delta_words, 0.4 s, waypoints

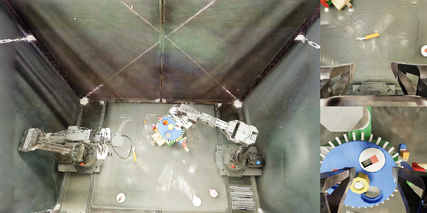R 125 1079 409, 2 100 -1, 65 -3 -76, 57. L -249 975 232, 28 96 -1, -1 0 -100, 57. Camera 1250, 1 90 44, 100 -1 0

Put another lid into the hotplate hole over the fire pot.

R left 2 up 16 away 1 tipaway 1 tipleft 1 open 1 L right 0 open 1
